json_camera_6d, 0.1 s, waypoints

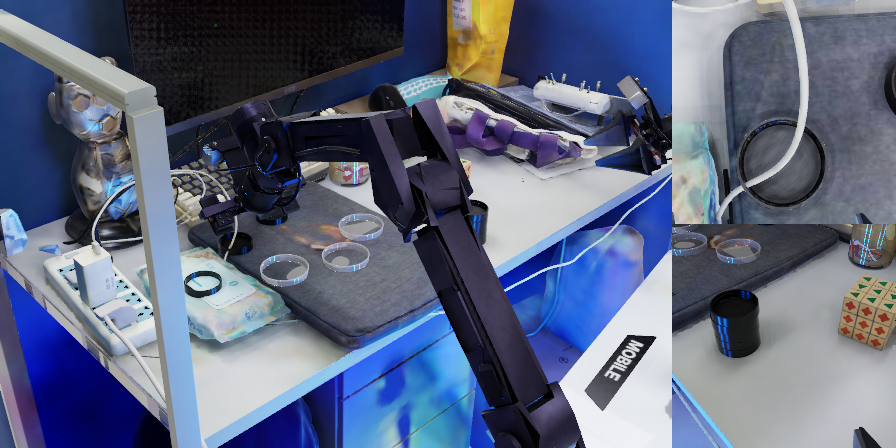R 423 -115 1352, -95 27 17, 2 -49 87, 71. L -143 -5 1257, -37 40 84, 82 -29 50, 69. Camera 725, 0 -86 -51
{"right": {"position": [0.423, -0.115, 1.352], "rotation": [-0.322, -0.827, -0.462, 0.016, -0.492, 0.870], "gripper": 0.071}, "left": {"position": [-0.143, -0.005, 1.257], "rotation": [-0.447, -0.867, 0.221, 0.815, -0.292, 0.500], "gripper": 0.069}}

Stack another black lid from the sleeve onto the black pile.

{"right": {"position": [0.423, -0.115, 1.352], "rotation": [-0.328, -0.826, -0.458, 0.012, -0.488, 0.873], "gripper": 0.072}, "left": {"position": [-0.155, 0.005, 1.294], "rotation": [-0.445, -0.865, 0.232, 0.820, -0.289, 0.494], "gripper": 0.065}}
